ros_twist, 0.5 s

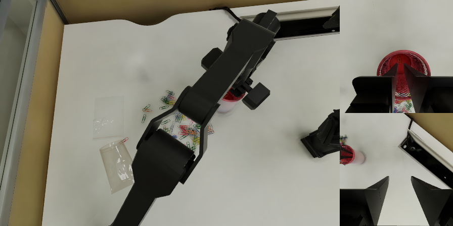R 255 -411 216, 30 15 -94, 37 -93 -3, 50. L 250 -144 78, 11 -19 -98, -95 -31 -5, 13. Camera 49 141 598, 36 -16 -92, -43 -91 0

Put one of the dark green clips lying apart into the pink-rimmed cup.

right_twist: {linear: {x: 0.000, y: 0.000, z: 0.000}, angular: {x: 0.00, y: 0.00, z: 0.00}}
right_gripper: {position: 0.050}
left_twist: {linear: {x: 0.030, y: 0.159, z: 0.087}, angular: {x: -0.01, y: 0.05, z: 0.35}}
left_gripper: {position: 0.018}
